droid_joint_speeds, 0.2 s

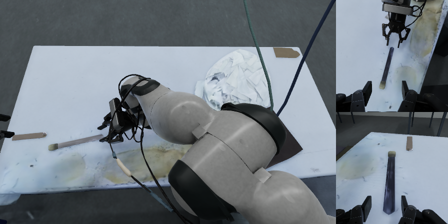R joints 47 47 -13 -103 97 122 -142, 453 228 34, -19 82 -53, 97 22 -1, 54. L joints -23 -41 51 -147 4 120 84, 377 424 302, 19 -43 -88, -91 -42 1, 55. Camera 116 24 877, 46 -8 -89, -6 -100 7

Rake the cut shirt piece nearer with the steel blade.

[0.01, 0.05, 0.02, 0.05, 0.02, 0.02, 0.00, 0.40, 0.00, 0.00, 0.00, 0.00, 0.00, 0.00, 0.00, 0.39]
